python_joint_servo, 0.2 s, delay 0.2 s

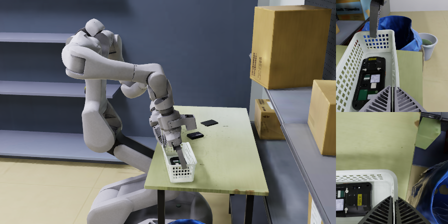R joints 54 -87 -150 -110 108 -60 -20, 457 -402 84, 27 5 -96, 20 -98 1, 3. L joints 72 23 48 -134 -2 65 -34, 353 -213 84, 21 -78 -59, -97 -22 -6, 2. Camera 537 -1764 813, -10 93 -34, 99 11 0
right.servo_j([0.944, -1.526, -2.624, -1.914, 1.876, -1.055, -0.355])
right.gripper.move(0.003)
left.servo_j([1.259, 0.394, 0.836, -2.345, -0.032, 1.128, -0.589])
left.gripper.move(0.002)

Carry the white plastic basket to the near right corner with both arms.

right.servo_j([1.006, -1.509, -2.704, -1.913, 1.867, -1.029, -0.337])
right.gripper.move(0.000)
left.servo_j([1.258, 0.394, 0.838, -2.340, -0.034, 1.119, -0.592])
left.gripper.move(0.001)
